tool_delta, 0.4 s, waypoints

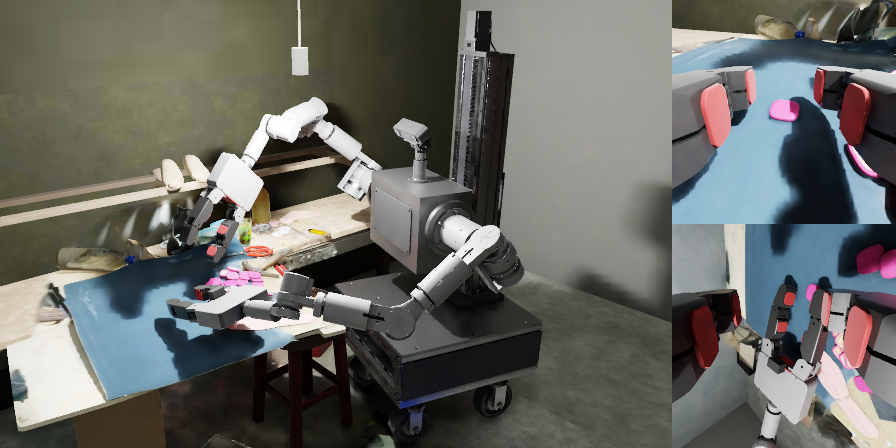R -404 670 1628, -42 73 -54, 45 68 58, 106. L -444 810 1568, -72 24 64, 66 -1 75, 82. Base. Camera 855, 0 34 94, 100 0 0

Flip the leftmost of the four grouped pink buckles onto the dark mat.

R500500500501500500500 L495500498500499500498 B500500500
